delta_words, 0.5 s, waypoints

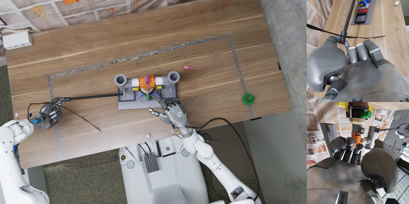R -1 1174 192, -79 26 56, -22 73 -64, 61, tips -58 -124 241, -56 -200 240, -11 -127 172, 11 -127 167, 23 -134 139. L -425 1211 212, 80 12 58, 4 97 -25, 15, tips -68 152 218, -69 178 220, -32 148 127, -13 151 125, 2 166 111. Camera 1384, 0 99 16, 100 0 0

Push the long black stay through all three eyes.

R right 0 close 1t500500500i500500500 L right 11 down 2 near 1 tipaway 0 close 15t500500500i500500500r500500500
